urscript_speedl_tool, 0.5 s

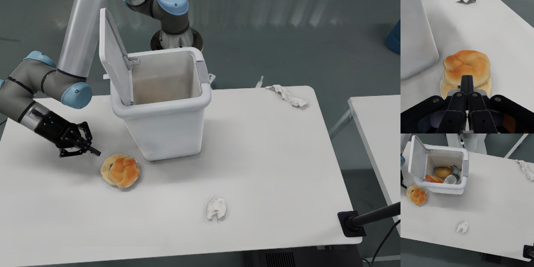R -317 750 331, 76 57 -31, -38 -1 -93, 0. Camera 864, 1 88 47, 100 -1 0

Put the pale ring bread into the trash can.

speedl(in_tool([-0.041, -0.001, 0.057, 0.00, 0.01, 0.01]), a=5)
rq_move(255)
